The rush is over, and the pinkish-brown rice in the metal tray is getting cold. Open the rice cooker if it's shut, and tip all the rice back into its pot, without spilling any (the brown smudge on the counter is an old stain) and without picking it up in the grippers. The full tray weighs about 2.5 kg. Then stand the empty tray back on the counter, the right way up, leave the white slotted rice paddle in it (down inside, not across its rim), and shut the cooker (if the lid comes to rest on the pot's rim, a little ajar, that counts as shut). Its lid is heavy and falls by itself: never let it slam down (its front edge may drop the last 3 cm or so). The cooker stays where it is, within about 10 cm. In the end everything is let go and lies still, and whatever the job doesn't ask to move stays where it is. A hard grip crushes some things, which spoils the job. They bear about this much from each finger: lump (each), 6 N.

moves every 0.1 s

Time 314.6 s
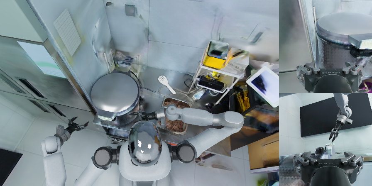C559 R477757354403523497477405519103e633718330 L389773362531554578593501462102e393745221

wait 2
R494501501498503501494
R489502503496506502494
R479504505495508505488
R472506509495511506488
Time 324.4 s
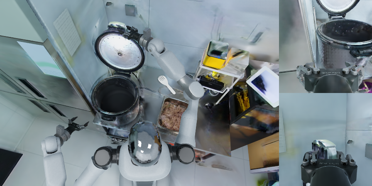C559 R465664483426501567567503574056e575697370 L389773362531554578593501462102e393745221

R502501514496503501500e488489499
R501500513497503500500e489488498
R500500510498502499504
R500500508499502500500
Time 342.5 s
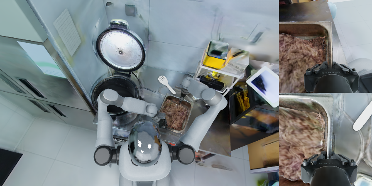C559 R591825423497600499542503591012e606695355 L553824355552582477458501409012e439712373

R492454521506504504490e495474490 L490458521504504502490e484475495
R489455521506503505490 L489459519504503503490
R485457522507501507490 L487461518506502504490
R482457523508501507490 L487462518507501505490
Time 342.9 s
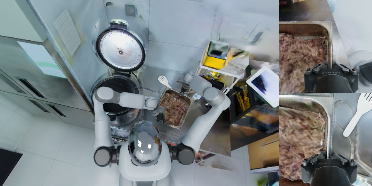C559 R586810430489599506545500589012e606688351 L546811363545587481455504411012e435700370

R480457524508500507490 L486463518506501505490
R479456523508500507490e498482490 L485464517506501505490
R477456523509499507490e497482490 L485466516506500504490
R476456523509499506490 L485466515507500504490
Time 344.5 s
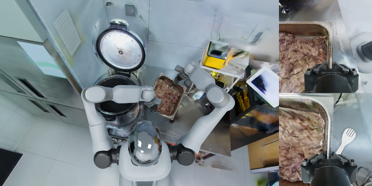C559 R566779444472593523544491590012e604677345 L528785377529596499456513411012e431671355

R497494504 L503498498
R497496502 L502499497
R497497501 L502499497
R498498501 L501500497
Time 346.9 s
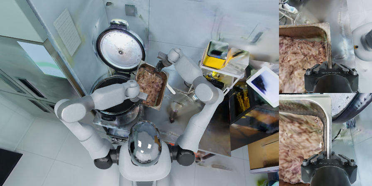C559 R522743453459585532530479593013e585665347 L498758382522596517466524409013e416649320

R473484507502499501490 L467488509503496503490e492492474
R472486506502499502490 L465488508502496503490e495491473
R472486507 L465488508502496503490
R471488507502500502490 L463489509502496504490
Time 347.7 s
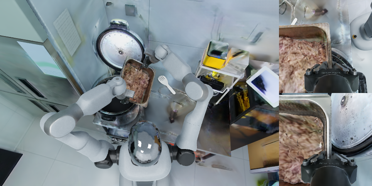C559 R495733456451580534528478593013e573666352 L472749383513597521468524408014e409647304

R472496507500501504490 L459491509502497506490
R473497507500501504490 L459492509502497506490
R474498507500502505490 L458492510502498506490
R475500507500502505490 L458493509501498506490
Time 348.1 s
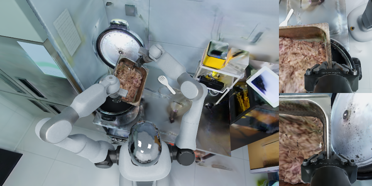C559 R481732457445576533530481593013e568668355 L458746384506598521465522409014e406647298

R475502506500502505490 L458494509501498506490
R475503507500502505490 L457494509501498507490
R475503507500501505490 L459494509501498507490
R475504507500502506490 L458494509501498507490
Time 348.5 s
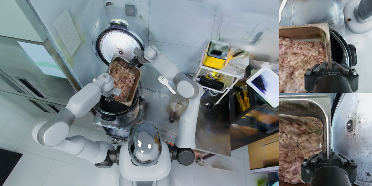C559 R469732458439572534533484593013e565672358 L444744385498598521463518409014e405648295

R475505507500502507490e499515511 L457494509501498508490
R475506506500502507490e499516512 L458494508501498508490
R475508506500502507490 L458495509502499509490
R474508507501502508490 L457495509502499509490e511494492
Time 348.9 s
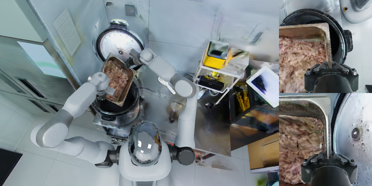C559 R457734459432564535536488592013e563677363 L429742387487597521459514410014e405647293

R477508506500501507490 L460495508501499508490e514492493
R477509506500501508490 L460494509502498510490
R475509508501502510490 L457493511503499512490
R480509507501502508490e503523512 L463493509502499510490
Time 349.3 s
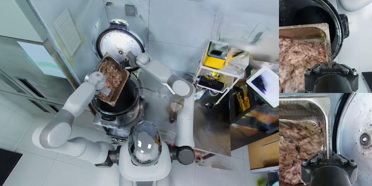C559 R445736460425555536539493592013e561684367 L416741389476595521456509410014e409645292

R481510506501501509490e504527513 L465494509502498511490
R478510508501502512490 L462492512503499513490e521491501
R480510509502502512490 L463492513504500514490e524490501
R483509508502501512490 L468492511504499514490
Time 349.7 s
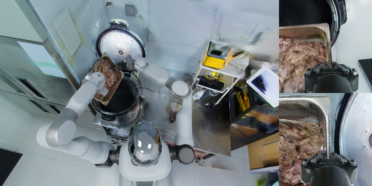C559 R436738462418541539542498591014e562694371 L405739392462589523454503411013e416642293

R490507508503502511490e508531510 L475492511504500513490
R494505507503502510490e511531509 L478492511505500513490
R499502506504503510490 L481491512506501513490
R502501506505504510490 L482490512506502513490e501500503
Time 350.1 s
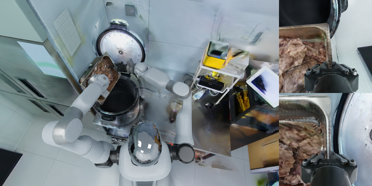C559 R433738465414526544545500589014e565704374 L400737396449581529451500413013e421641294

R506501504505505509490 L484490512506503512490e495502502
R509501502505505508490 L486492511507504510490
R513499501505506508490 L488491512507505510490
R514498499505506507490e521519500 L489490511507505510490
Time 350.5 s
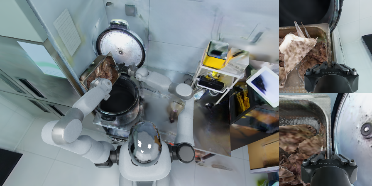C559 R436737467416513552553501585015e570708374 L398735400443572539444500417012e420641294

R515497497506506507490e520519499 L489490510507505509490e495501497
R516496496506507507490 L489488511508506509490e490503496
R517498494506507506490 L490489511508506508490
R517500493505507506490 L491491509507506508490
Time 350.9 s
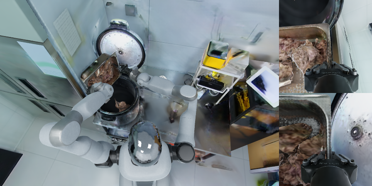C559 R443733466421499562562500579015e577713374 L398732404441562551435500424012e418642293

R517501492505507505490 L492491509507506508490
R517501491506507505490 L493491509507507508490
R518500490506507505490 L493490509508507508490e492502495
R517502488506507505490 L494491507508506507490e491503496
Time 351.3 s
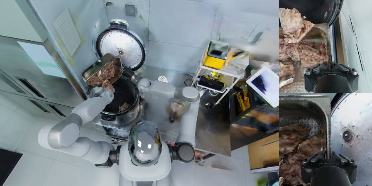C559 R450730464430487570570500571015e581715373 L398730408442552562427500432012e417642291

R517502487506507504490 L495491507508506506490
R517502487506507504490 L495491507508507506490
R516503486506507504490 L496491506508507507490
R516503485506507504490e507515499 L496491506508507506490
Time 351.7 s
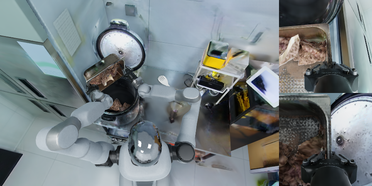C559 R457727461440475576578500562016e583717372 L399727411446542573419500441012e416642289

R516504484507507503490e507517499 L497492505508506506490
R516502484507506503490 L498491505509506506490
R515502484507506503490 L498491505509507505490e492503501
R513505482506506503490 L497494504508507505490e487505502
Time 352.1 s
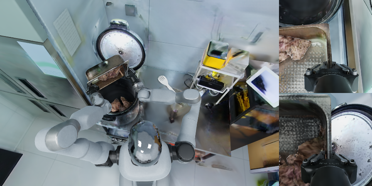C559 R465724457451463579585500553016e584721372 L401724413453529583413499451011e415643289

R505509487503503500490 L494497501505503502490
R504509488503502500490e503515499 L494498500505502502490
R506505487505504500490e502517499 L495495502507503503490
R506507487504504500490 L495497502506503503490e485507504
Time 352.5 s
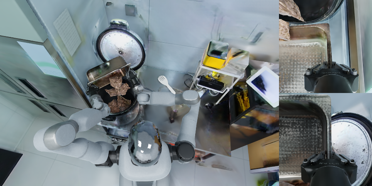C559 R469722453458456579588500547016e584725372 L402723414457522588410500456011e412644290

R502510490 L494499500503501502490e480509502
R500511491501501499490 L493500500503501500490
R501510490502502499490 L494498500504501501490
R501510490 L494499500503501501490
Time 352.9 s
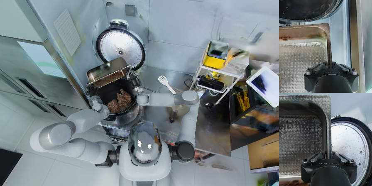C559 R470721451461453579590500544016e583726373 L402723414460518590409500459012e406646290

R501511491501501498490 L494500500502501501490e476513501
R501510492502501498490 L494499500503501501490e470517500
R499511492502501498490 L494500499503500500490
R500511492501501498490 L494500500503500500490
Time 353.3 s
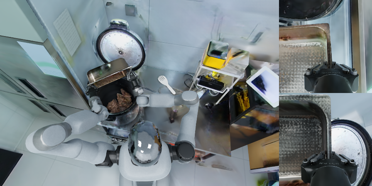C559 R472720450464450578591500542016e583727373 L403722415462515591408500462011e399650290

R499512493 L494501500e481513500
R498512494 L493501500e481513499
R498512495 L493501500
R498511495 L494499500
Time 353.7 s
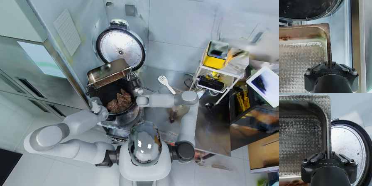C559 R472721449464450579591499541016e583727373 L403723415463515592407501462011e395653291

R498511495 L494499500
R498510496 L494499500
R498508498 L495498500
R499505499 L496497500
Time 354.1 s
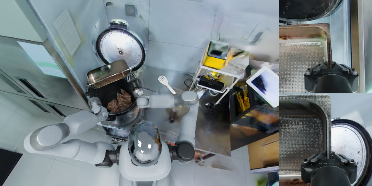C559 R471723448463450578591498542014e583728373 L402723415462514591408501462013e395653291

R500503500 L498498500
L498498501
L498498501
hold
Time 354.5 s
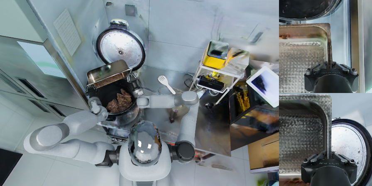C559 R471723448462451578591498542013e583728373 L402723415462514591408501461013e395653291

hold
hold
R506502503497500499490 L507500499496499499490
R512503505493498497490 L514501498493498498490
R522501504491497496490 L525500495490497496490e492506502
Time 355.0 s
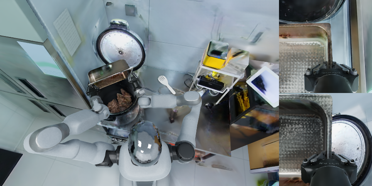C559 R473726449459458581589498545012e588725370 L405724414459522589409500458013e395653290

R529500503489496495490 L533501493488496495490e494505507
R532499501488496495490 L537502490488497494490
R534497498490497495490 L537500490490497495490
R529496498492498496490 L531500491492498497490
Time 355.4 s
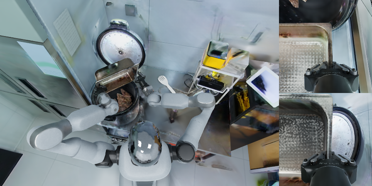C559 R484728448450476583586499551012e605718362 L418725410457540581412501452013e396653294

R528497499492498496490 L531500491492498497490
R529498498492497495490 L533501488490497496490
R530495499493498496490 L532499491492498496490e527484503
R530495499493497496490 L533500491492498496490e531483501
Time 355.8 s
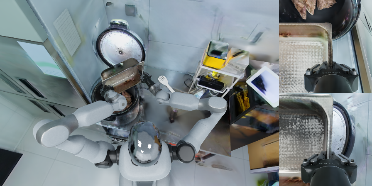C559 R494730447444491583583499556012e617713351 L430726405456554572415501447013e405648297

R530496498492497495490 L534501488491498496490
R529494499493498495490 L532500491492498496490
R528496500493497495490 L532502491492498496490e528489503
R530498500493497494490 L534504489491498495490e532487501
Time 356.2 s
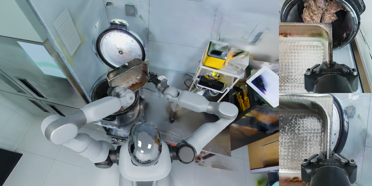C559 R504732445439507579579500561011e626710340 L443727400457566561419501442013e414644300

R528495500494498495490 L531502492493498496490
R528498500494497494490 L531505491493498495490
R528502500493497493490 L533510489491498494490
R527501501494498494490 L531509491492498495490e521496508
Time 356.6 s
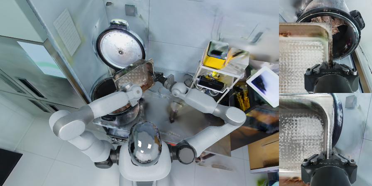C559 R514734444437522574576501565012e631708331 L455729395460576551422501437013e422642303

R526502501494497494490 L531510491493498494490e522495506
R527505500494497493490 L532514489493498493490
R526504501495497494490 L530514491493499494490
R524507500495497494490 L529516490493498495490
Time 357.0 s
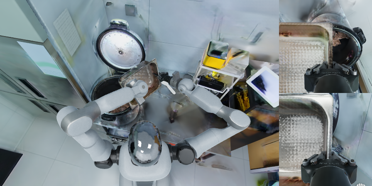C559 R524738442435536567572501569011e633707326 L467734391466585541426503433012e429641308

R525510499495497493490 L531519488493498494490
R524510499495497493490 L529520488493499494490
R522512499495497493490 L528522489493499494490
R523514500496498493490 L528524489493498494490
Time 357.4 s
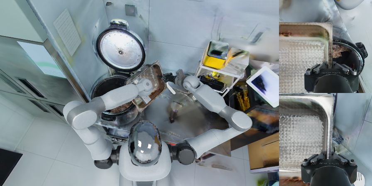C559 R533745440436548560569500573012e634706324 L478741387473591531430503429012e432642314

R522515499496498493490 L528525489494499494490
R521516499496497493490 L527526488494499494490
R520518499495497494490e497487499 L527527488494499494490
R520519498495497494490e496484500 L527528488494499494490
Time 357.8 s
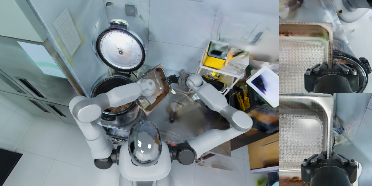C559 R541754439438559553565501576012e634704323 L489750383480596522434504425012e435645322

R519519498496497493490 L526529488494499494490
R518521498496497493490 L525530487494500494490
R517523498496497494490 L525530487494499494490
R516524498496497494490e494487505 L524530487494499495490
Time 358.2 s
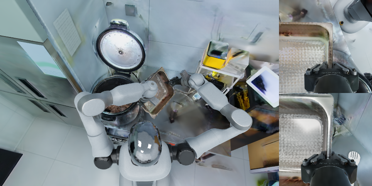C559 R549764437442567546562501578012e633702324 L498760379488598514437503422012e437649331

R516526497495497494490e492484507 L524532486493499494490
R516524498496497493490 L524531486494500494490e502517526
R515524498496497493490 L524531487494500494490
R514526497496496493490 L524532485494499493490
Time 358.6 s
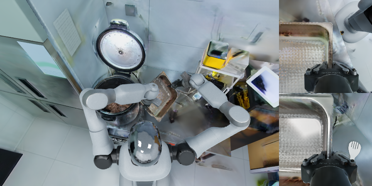C559 R555774435446575539560501580012e631698326 L506770376495600507440503420012e439654339

R513528497495496493490e489487513 L523532485494499493490
R512528497495496494490e486485515 L522532485494499494490
R513528497496496493490 L523532485494499493490
R513527496496496493490 L523531485494499493490
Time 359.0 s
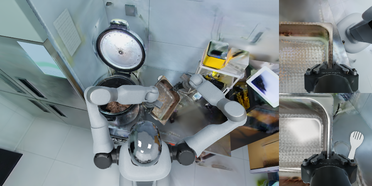C559 R562788433453583530557502582012e626694332 L515784372505600498444502417012e440663349

R510528496495496493490 L522531484494499493490
R510528496495495493490e484492520 L523531484494499492490
R510527496495495493490e482491520 L522530484494498492490
R510527496495495492490 L522530483494498492490e503522517
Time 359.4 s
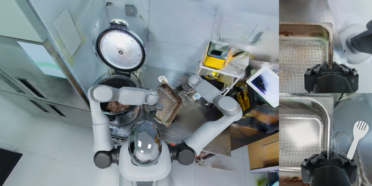C559 R567800431460589521553503585012e621693339 L523796368516598492448501414012e440673357

R509528496495495492490 L523530483494498491490e503524517
R508527495495495492490 L522529483494498492490
R508527495495495492490 L522529482494498491490
R508526496496494491490 L523529483495497490490
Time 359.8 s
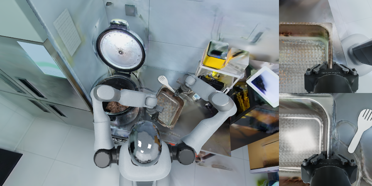C559 R572810430468594514549503587012e616694345 L530806365525596486452500412012e440682363

R507525495496494492490e479498521 L522527483495497491490
R507525494495494492490e477498521 L523526482495497490490
R508525495495494490490 L525526482495497489490
R506523495496494491490 L523524482495497490490
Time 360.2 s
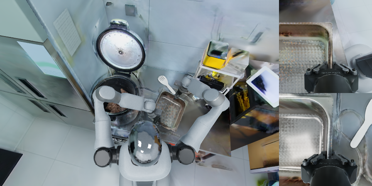C559 R576821428481598506543503590012e607694354 L539819360539590483458501409012e438696370

R505521494496494492490 L523521483496496491490e492541511
R504518496497495493490 L521519485497496491490e491540509
R503514496498496494490 L518514486497497492490
R502511497498496495490e484499511 L515510488498498493490
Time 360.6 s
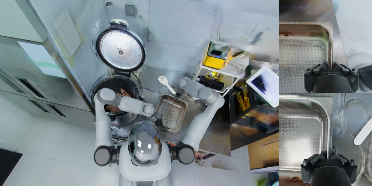C559 R579828426490599502538502592012e602696358 L545827356548586482464501407012e436709373

R501509498498496496490e484498510 L514508490499499494490
R500507499499497496490 L513506491499499495490
R500506499499497497490 L512504491499499496490e496519502
R499505499499497498490 L510503492499500496490e496518501
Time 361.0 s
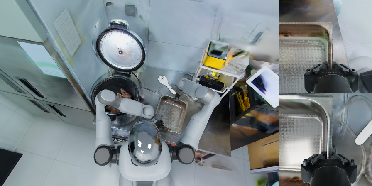C559 R580831426494600500536502593012e598697361 L548831355552583482466501406012e435715373

R499504498 L509502492499500496490
R499503499500498499490 L508501493499500497490
R498503499e490497505 L508501493499500497490
R497502499500498499490e488496505 L508500493500500497490
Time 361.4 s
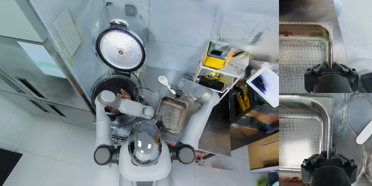C559 R581833426496600500535501594012e597697362 L549832355554582482466501406012e435718374

R497502499 L507501493
R497503499 L507502493
R497503499 L506501493
R496502499 L505501493
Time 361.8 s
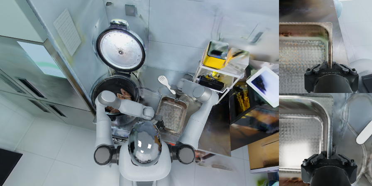C559 R581833426497600500534501594013e595696362 L550833355555582482467502406012e435719374

R495501499 L504500494
R495501499 L504500494
R496501499 L504500494
R496501499 L504500494
R496501499 L504500494
R497501499 L504500494
R497501499 L504500494
R497501499 L504500494
R497501499 L504500494
R497501499 L504500494
R497501499 L504500494
R497501499 L504500494
R497501499 L504500494
R497501499499499500517 L504500494500500498517
R497501499499499500517 L504500494500500498517
R498500499499500500514 L503499494500501498514
R502500498499501499505 L503498496500501499505
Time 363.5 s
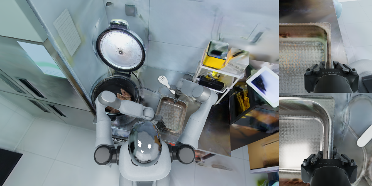C559 R579834426496600500533501594027e595696363 L551833354556581482466502406027e435719374

R503500498 L502499498
L501499499
hold
R502485500502500503500 L491486505
R504470501503500506500 L481473511499499499500
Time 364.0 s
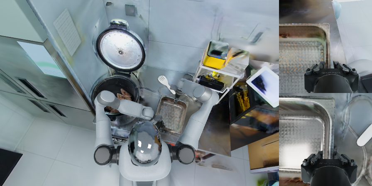C559 R580830425494600501533501594028e597694361 L548830354556581481466501406028e432717373

R504456502504501509500 L474460514499499497500
R502451502505501510500 L471456510499500496500
R501465503503502507500 L477459505498499495500
R500480504502504503500 L483463501498498494500
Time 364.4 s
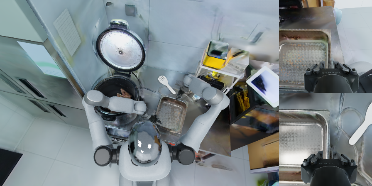C559 R581815427483598506536501593028e604687352 L538813358561577481469502405028e416708367

R499489504501505501500 L486467498497497493500
R498490507501504501500 L483468499498497493500
R497492510501504501500 L479470498498496494500
R498492511501505501500 L478470498498496494500
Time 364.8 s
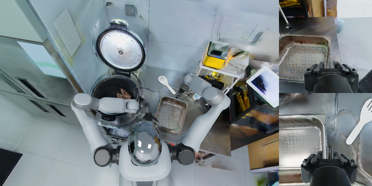C559 R580812429482598508542500591028e604686352 L531800358569570483474502403028e400705359

R497494512502504501500 L476472497498496493500
R497496512502504501500 L475474498498495493500
R497497512502504501500 L474476498498495494500
R497498514502504501507 L474475497498495494500
